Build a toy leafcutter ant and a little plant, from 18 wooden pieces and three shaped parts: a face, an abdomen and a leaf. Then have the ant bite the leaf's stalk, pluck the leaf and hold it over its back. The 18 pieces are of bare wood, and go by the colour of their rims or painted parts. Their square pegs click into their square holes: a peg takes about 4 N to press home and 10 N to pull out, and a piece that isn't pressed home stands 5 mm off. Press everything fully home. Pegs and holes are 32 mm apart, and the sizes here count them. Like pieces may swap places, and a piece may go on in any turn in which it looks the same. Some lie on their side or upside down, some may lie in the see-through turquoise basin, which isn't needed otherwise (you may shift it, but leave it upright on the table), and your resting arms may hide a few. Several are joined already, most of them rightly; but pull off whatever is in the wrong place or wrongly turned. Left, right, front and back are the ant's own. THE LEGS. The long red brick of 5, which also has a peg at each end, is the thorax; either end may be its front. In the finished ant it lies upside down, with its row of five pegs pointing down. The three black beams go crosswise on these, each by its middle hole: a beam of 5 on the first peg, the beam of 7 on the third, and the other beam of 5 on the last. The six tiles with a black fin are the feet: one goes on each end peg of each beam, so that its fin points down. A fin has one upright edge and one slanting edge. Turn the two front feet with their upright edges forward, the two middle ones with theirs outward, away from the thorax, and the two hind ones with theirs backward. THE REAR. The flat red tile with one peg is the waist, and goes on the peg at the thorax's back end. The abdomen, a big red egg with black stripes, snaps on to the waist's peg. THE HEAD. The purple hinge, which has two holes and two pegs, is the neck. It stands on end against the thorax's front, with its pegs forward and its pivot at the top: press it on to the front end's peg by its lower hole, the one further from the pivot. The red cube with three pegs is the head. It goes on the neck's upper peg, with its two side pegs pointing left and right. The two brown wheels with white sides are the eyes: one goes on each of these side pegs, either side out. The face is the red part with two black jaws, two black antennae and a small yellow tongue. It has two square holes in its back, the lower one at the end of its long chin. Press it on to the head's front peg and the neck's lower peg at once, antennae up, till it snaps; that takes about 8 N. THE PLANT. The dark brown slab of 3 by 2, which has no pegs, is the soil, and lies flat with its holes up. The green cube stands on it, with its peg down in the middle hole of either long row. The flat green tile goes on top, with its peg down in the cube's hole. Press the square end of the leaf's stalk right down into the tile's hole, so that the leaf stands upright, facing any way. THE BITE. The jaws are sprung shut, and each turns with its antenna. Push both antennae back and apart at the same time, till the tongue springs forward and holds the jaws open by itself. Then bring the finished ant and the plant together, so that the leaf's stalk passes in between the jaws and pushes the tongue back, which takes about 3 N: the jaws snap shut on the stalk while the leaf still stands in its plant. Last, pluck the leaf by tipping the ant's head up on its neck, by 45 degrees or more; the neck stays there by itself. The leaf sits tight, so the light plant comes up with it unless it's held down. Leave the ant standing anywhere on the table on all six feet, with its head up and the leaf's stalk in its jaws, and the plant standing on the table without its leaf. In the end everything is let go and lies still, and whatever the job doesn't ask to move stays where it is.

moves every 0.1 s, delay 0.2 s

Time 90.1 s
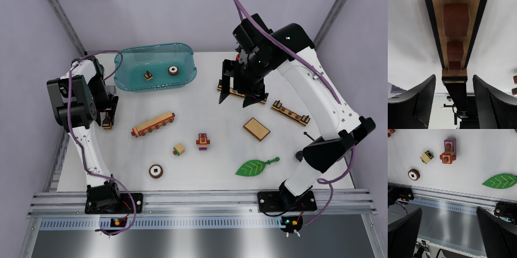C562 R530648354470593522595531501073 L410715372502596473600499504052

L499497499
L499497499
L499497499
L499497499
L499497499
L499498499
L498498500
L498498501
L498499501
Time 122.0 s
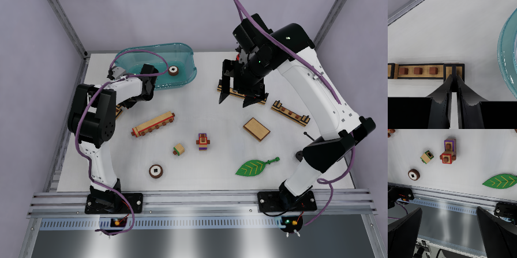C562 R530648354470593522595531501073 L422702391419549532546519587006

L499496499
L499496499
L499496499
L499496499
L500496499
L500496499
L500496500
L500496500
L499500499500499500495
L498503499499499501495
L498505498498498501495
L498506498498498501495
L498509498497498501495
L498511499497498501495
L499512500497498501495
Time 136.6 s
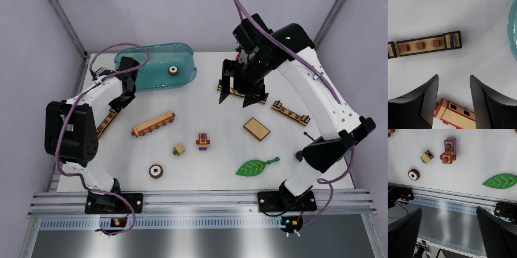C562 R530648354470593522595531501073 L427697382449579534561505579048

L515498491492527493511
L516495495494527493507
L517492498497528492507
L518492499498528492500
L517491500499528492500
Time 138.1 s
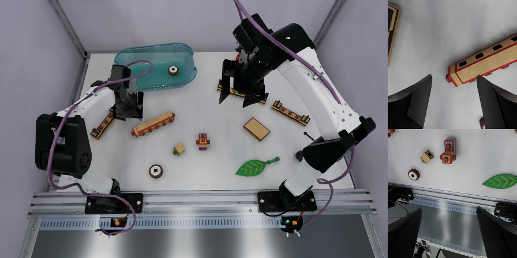C562 R530648354470593522595531501073 L441703372504593535600497495062

L520484506512530492500
L520483506513530492500
L520482506514530492500
L520481506515529492500
L521481506515529492500
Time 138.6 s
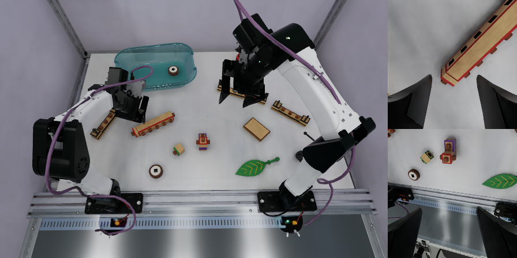C562 R530648354470593522595531501073 L446702370523590536593491463062

L521481506516529492500
L522480506517529491500
L521479505518529491500
L522478505519528491500
L523479505519528490500
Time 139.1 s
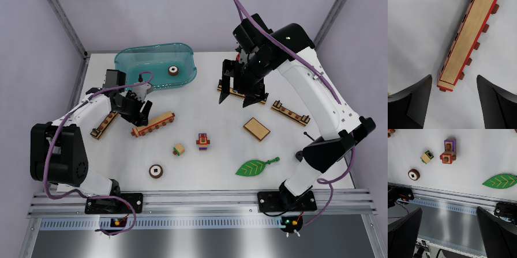C562 R530648354470593522595531501073 L451701369540584535576491436062

L524481505519528490500
L523491507516522491500
L522497509513516493500
L520501510510510494500
L519501512508508495500
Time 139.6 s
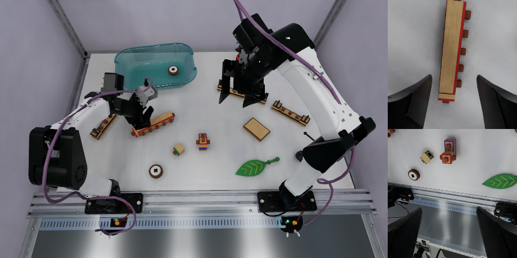C562 R530648354470593522595531501073 L456701369555577534557496418062

L518502511506506495500
L517501510505506495500
L516500508505505495500
L516499508504505495500
L517499507504505496500
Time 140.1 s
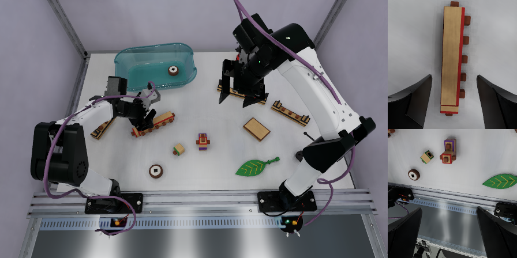C562 R530648354470593522595531501073 L458705371556575535554498416062

L516499507504505496500
L514497506504504496500
L512495505503503496500
L511493505503503496500
L511493504503503496500
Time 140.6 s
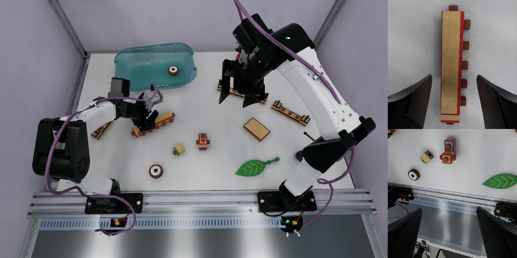C562 R530648354470593522595531501073 L460707372557574534552499415062

L511493504502503496500
L511493504502503496500
L511493503502503496500
L511493503502503496500
L511492503502503496500
L511492503502503496500
L511492503502503496500
L511492503502503496500
L511492503502503496500
L510492504502503496500
L507493505502502497500
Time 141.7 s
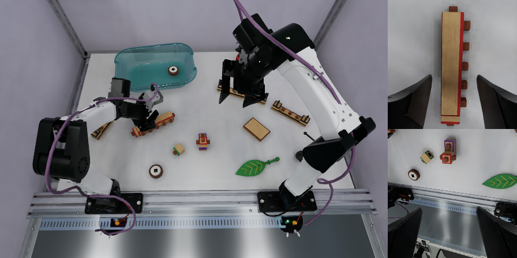C562 R530648354470593522595531501073 L461707372558574534551499414062

L504494505502501498500
L502495505
L502494506
L502495506
L502495505
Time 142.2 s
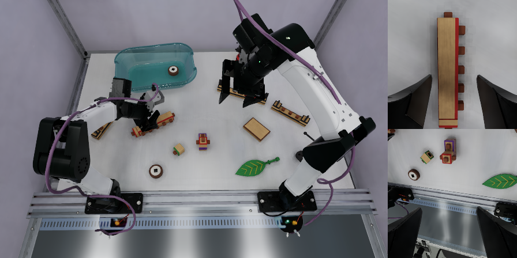C562 R530648354470593522595531501073 L462706372560573533550498413062

L502495505
L502495505
L501495505
L501495505
L501495505
L507504508
L511512511
L514517512
L510516510
L507513509502498499500
L504511508502497500500
L503513505501497500500
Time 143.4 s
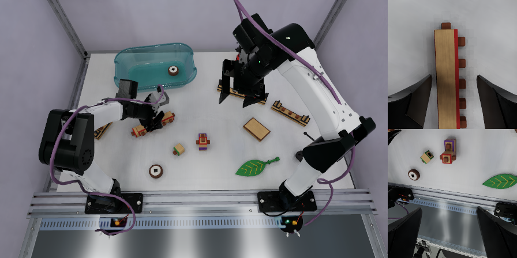C562 R530648354470593522595531501073 L467711375562571533547499412062

L503514502
L501514501499497501500
L500512500499497501500
L500512500499497502500
L500512500499497502500
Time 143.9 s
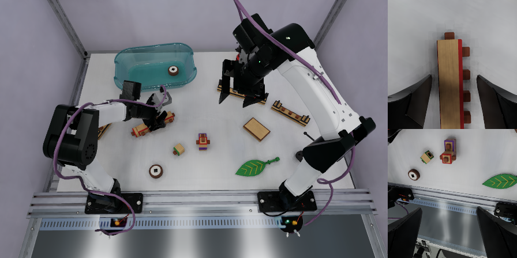C562 R530648354470593522595531501073 L469714377563570534547500412062

L498511499498497502500
L496510499498496502500
L494508498498496502500
L494507498499496502500
L494507497498497503500
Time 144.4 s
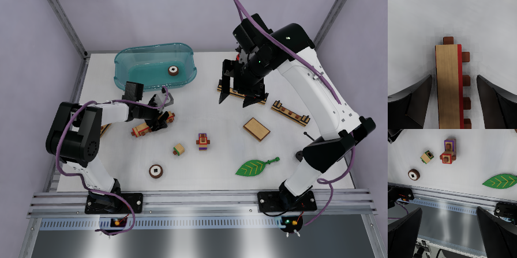C562 R530648354470593522595531501073 L470715377564569534547500412062

L494507497498497503500
L494506497498497503500
L494507497498497503500
L494506497498497503500
L494506497498497503500
L494506497498497503500
L494506497498497503500
L494507497498497503500
L494506497498497502500
L495506497498497502500
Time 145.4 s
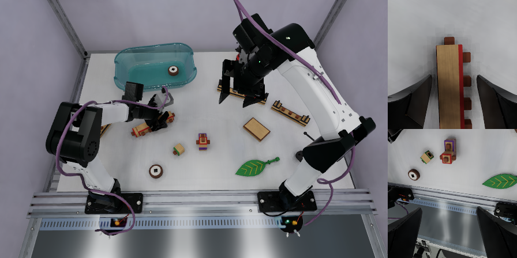C562 R530648354470593522595531501073 L470716378563570534547500412062

L496505497498498501500
L496504498
L497504498
L497504498
L497504498
L497504498
L497504498
L497504498
L498503498
L498502499
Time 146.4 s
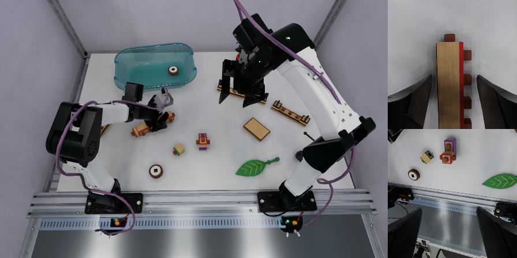C562 R530648354470593522595531501073 L470716377562570534548500413062

hold
hold
hold
L500500500500500500467
L500500500500500500467
L500500500500500500475
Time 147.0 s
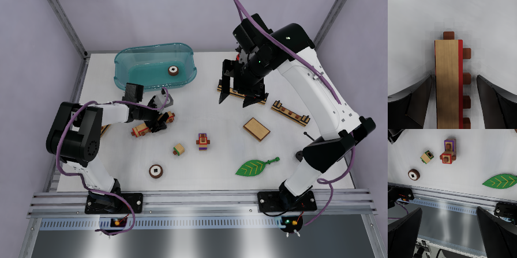C562 R530648354470593522595531501073 L469717377562571534549499413054

L500500500500500500488
L500500500500500500487
L500500500500500500487
R506504507500502499460 L501485502502500500490
R512508513501504498460 L501470503
R517511520501505498464 L501455506504500500490
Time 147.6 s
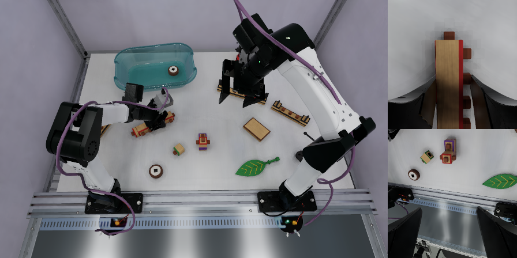C562 R531648354470593522595531500048 L469717376562571534549499413043

R513511517501504498491 L501456508505500499490
R517512521502504497494 L508447511505499497490
R522516525502504496500 L514445509503499495490
R527519528502505495500 L516444505500498494490
R533522531502507494500 L525442503497498492490
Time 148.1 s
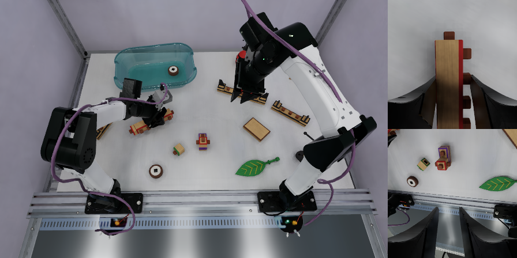C562 R537651360473593524595529492026 L470707376561572533550497414043

R533523530502506494500 L531443500494497490490
R532523529502506494500 L534448497492497489490
R534524528502506494500 L536450494490497487490
R536524527502506494500 L537452491489497486490
R535524525501505494500 L537453491488497486490
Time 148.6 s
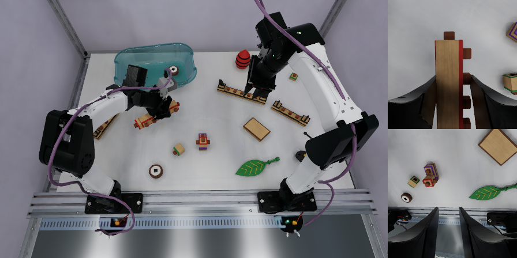C562 R549657369480594527595525483026 L478695376564570530553487416043

R538524523501505494500 L538453488487498486490
R539525522501505494500 L539454486486498487490
R538525519500505494500 L536459485486498488490
R540525517500506493500 L535459482484498488490
R541525516500506493500 L534459479483498489490
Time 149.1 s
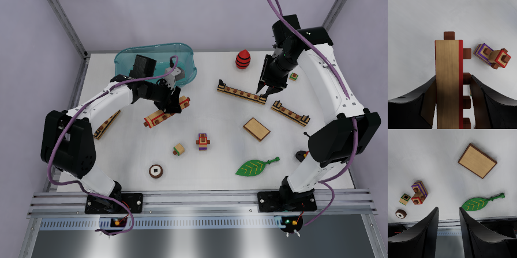C562 R564665376488595529594520472026 L491683372571567523555467423043

R540525513500505493500 L532458479484499489490
R543526511499506494500 L524465484489500491490
R544526510499506494500 L515473490493501492490
R542525508499505494500 L509480495497501494490
R543526506498505493500 L507481498499502495490
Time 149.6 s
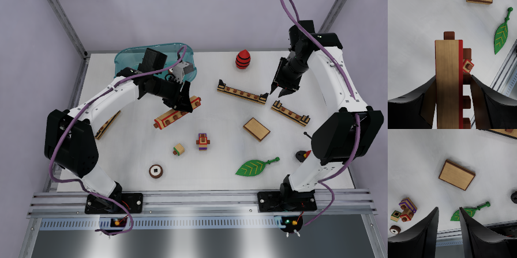C562 R577671379495596529592516463026 L498677367574565515555453431043

R543526504498505493500 L508481499501502495490
R542525502498505494500 L507481501502502495490
R544526499497506494500 L507480501502502494490
R544526497497506494500 L507480501503503494490
R542525496497505494500 L508480501503503494490
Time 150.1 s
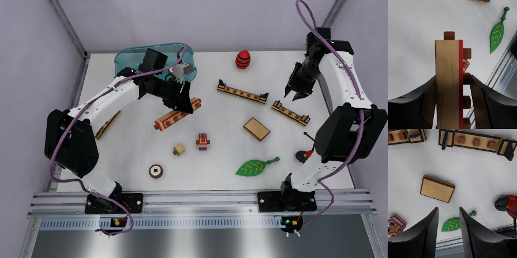C562 R593678380503596528588511454026 L498677366574566514556451434043

R542527493497505494500 L508480501503503495490
R541526491497505495500 L508480501503503495490
R538525491497505495500 L507480502503503495490
R529520494497503496500 L507480502503503494490
R521521498498501496500 L507480502503503494490
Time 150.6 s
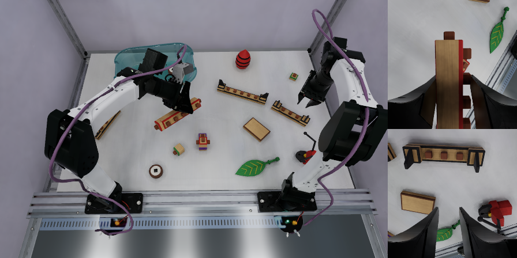C562 R607686377509597524583506445026 L498677366574566514556451434043

R514523500498500497500 L508480502503503494490
R512525499497500497500 L508480501503503495490
R512523499497500498500 L508480501503503495490
R511520500498500498500 L507480502503503495490
R510518500 L507480502503503494490
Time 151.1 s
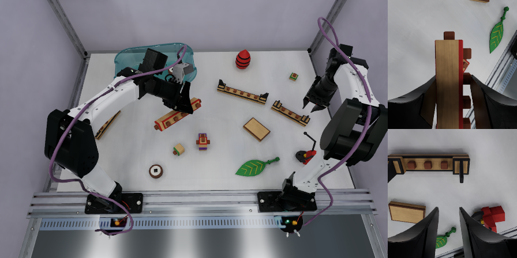C562 R612691376511597523582504444026 L498677366574566514556451434043

R509517499 L507480502503503494490
R508517499 L508480502503503494490
R508518499 L508480502503503495490
R507516499 L508480502503503495490
R506513499 L508480502503503495490
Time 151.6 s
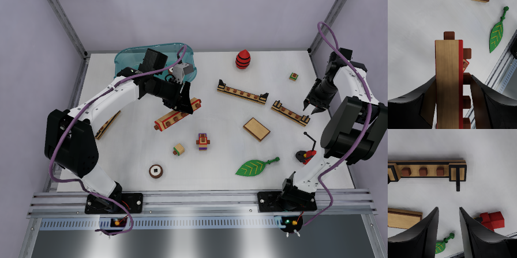C562 R614695376512596524582504443026 L498677366574566514556451434043

R505510498 L508480503503503494490
R504509498 L507479503504503494490
R504509497 L508479503504503494490
R504509497497500499500 L508479502504503494490
R504509497497500499500 L508479502504503494490
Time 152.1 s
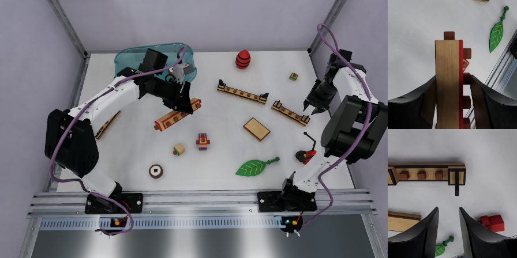C562 R614696377512596524582504443026 L498677366574566514556450434043

R503509496497500499500 L507479502504503494490
R503508497497500499500 L507479503504503494490
R503508496497500499500 L508479502504503494490
R503508497 L508479502504503494490
R504508496 L508479502504503494490
R504508497 L507480503504503494490
R503508496 L507479503504503494490
R503508496 L507480503504502495490
R503508497 L507482502504502495490
R504508496 L506483502503502496490
R504508497 L506483503503502496490
R504508497 L506483503503502496490
